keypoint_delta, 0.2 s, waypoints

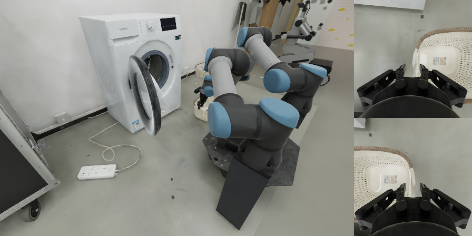R 402 777 1454, -13 99 11, 63 0 78, 42. L 214 779 1225, -14 99 10, 63 1 78, 42. Camera 948, 0 60 80, 100 0 0

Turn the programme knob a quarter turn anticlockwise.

R501495499496501496502501503 L501496500503500502497499495
